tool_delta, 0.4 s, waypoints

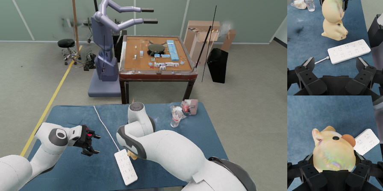R -14 862 455, 0 100 0, -24 0 -97, 77. L -241 849 412, 70 70 13, 15 3 -99, 85. Camera 1081, 3 71 70, 100 -4 0

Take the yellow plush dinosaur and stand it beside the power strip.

R452520500500500500460 L493500537503534496500
